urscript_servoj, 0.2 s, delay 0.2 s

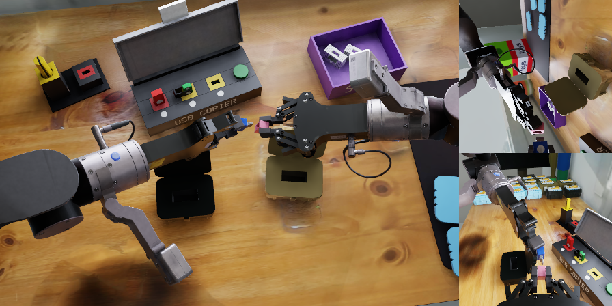R joints 65 59 -92 -92 65 -13 44, 410 -56 163, 10 96 -25, 99 -11 -2, 10. L joints -79 59 110 -115 28 -1 7, 407 -1 171, 41 -86 -30, 0 33 -94, 20. Camera 125 14 812, 36 -2 -93, -5 -100 0
servoj([1.1269, 1.0287, -1.6042, -1.6102, 1.1391, -0.2201, 0.7595]) # right
rq_move(217) # right
servoj([-1.3815, 1.0221, 1.9271, -2.0061, 0.4843, -0.0226, 0.1172]) # left
rq_move(182) # left

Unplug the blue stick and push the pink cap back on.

rq_move(255) # right
servoj([-1.3689, 1.0311, 1.9287, -2.0023, 0.4898, -0.0375, 0.1521]) # left
rq_move(255) # left
